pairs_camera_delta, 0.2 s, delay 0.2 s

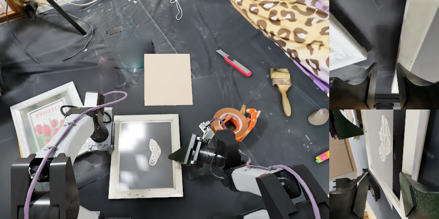R 39 167 775, -84 -14 52, 44 38 81, 51. L -214 151 806, 0 40 92, 100 -3 2, 32. Camera 827, 0 -40 -91

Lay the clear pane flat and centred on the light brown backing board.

R: position x=-23 y=-2 z=+8 rotation rx=-0.4 ry=+1.1 rz=-1.7 grip=-1 | L: position x=-5 y=+11 z=+11 rotation rx=-1.3 ry=+0.3 rz=+0.6 grip=-1
